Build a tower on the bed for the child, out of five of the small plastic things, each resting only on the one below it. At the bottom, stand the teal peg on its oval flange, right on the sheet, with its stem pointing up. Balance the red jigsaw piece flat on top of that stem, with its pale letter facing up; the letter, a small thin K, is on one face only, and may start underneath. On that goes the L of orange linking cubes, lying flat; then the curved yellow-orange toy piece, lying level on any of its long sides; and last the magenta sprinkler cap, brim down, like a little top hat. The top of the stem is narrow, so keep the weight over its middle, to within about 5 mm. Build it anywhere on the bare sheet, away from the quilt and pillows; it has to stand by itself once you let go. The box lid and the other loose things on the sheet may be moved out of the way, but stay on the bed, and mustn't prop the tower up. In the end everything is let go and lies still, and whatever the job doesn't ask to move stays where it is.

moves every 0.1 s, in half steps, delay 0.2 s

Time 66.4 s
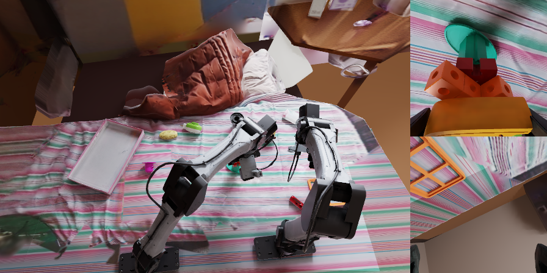C559 R612689344568573504527470592093 L531705354496597524404503472071

L500490500
L500490500
L500490500
L500490500
L500490500
L500492500
L500492500
L500492500
L500492500
L500492498
L500492500
L500492500
L500492500
L500492500
L500494500
hold
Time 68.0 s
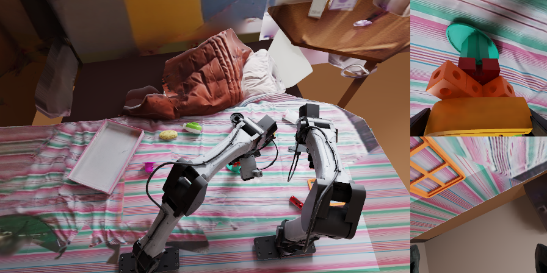C559 R612689344568573504527470592093 L531705354497597525404504472071

hold
hold
hold
L500502500500500500514
hold
L502500500500500500495
